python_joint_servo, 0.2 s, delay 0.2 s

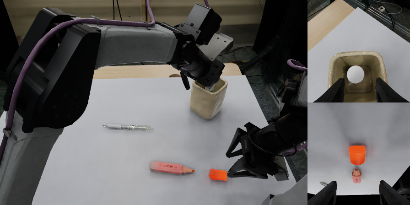R joints -23 81 37 -55 -31 75, 186 -215 66, 8 52 -85, -99 17 1, 47. L joints -46 126 103 -22 2 2, 412 -198 141, 46 -52 -72, -74 -67 0, 34. Camera -126 -25 578, 71 -3 -70, -4 -100 0
right.servo_j([-0.405, 1.418, 0.652, -0.954, -0.536, 1.301])
right.gripper.move(0.047)
left.servo_j([-0.796, 2.207, 1.793, -0.390, 0.030, 0.028])
left.gripper.move(0.034)

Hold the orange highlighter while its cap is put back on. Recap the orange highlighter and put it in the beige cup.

left.servo_j([-0.664, 1.883, 1.293, -0.267, 0.453, 0.442])
left.gripper.move(0.045)
